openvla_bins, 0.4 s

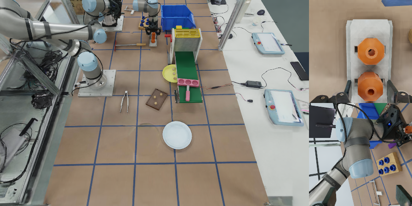R -209 -675 1119, 51 -42 75, -24 76 60, 88. L -10 -595 1464, 0 51 86, -100 -3 3, 54. Camera 998, -1 -50 -87

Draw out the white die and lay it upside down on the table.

128 128 128 128 128 128 255 128 128 128 128 128 128 43
